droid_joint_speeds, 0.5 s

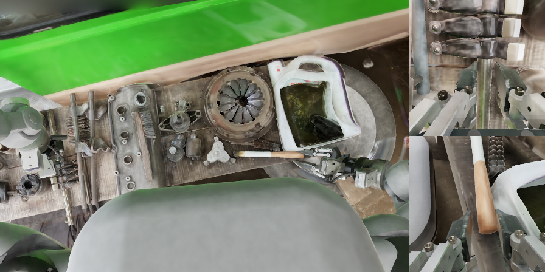R joints -102 52 39 89 -19 37 -44, 198 -274 21, 30 66 -69, 94 -8 33, 28. L joints 149 35 -50 -96 40 -20 25, 233 424 18, -16 7 -99, -19 98 9, 19. Camera 105 7 1120, 15 -1 -99, -6 -100 0

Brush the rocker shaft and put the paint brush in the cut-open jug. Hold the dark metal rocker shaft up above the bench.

[0.02, -0.06, -0.10, -0.02, 0.00, -0.03, 0.10, 0.69, 0.00, -0.01, 0.01, -0.02, 0.01, 0.02, 0.01, 0.79]
